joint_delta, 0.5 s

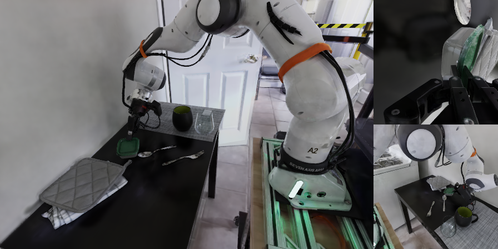R joints -32 49 14 -89 38 113 -61, 639 -52 59, 1 76 -65, -30 62 73, 10. Camera 182 496 534, 28 -80 -53, -95 -30 -4

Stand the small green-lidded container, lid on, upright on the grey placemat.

R499486499496497479520490
